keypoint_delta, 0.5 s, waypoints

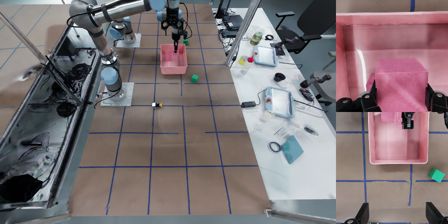R 26 594 943, 0 100 0, 100 0 1, 78. L 68 871 1153, 0 100 0, 0 0 -100, 57. Camera 1012, 0 87 49, 100 0 0

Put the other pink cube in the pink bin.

R499500500506500498497499498 L530564536500500541501500461
